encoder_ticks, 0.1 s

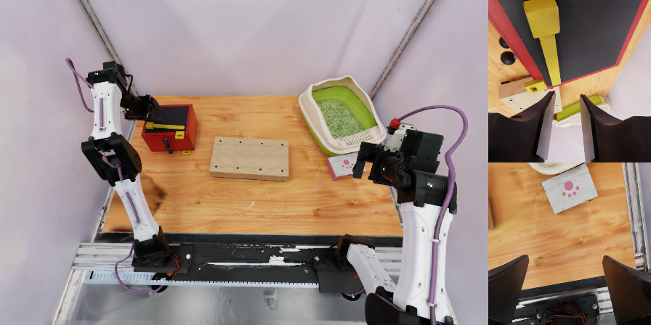R joints -14 49 67 -62 -2 -2, 210 -348 254, 69 -13 -71, -18 -98 0, 87. L joints 16 130 136 -82 17 -71, 476 355 190, 31 -21 -93, 94 -5 32, 30. Camera -115 11 854, 50 2 -86, 2 -100 -2
1893,2610,2806,1340,2024,2022,87,2228,3523,3601,1114,2241,1239,30

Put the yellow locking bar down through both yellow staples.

1893,2610,2806,1340,2024,2022,87,2229,3521,3573,1142,2179,1238,31
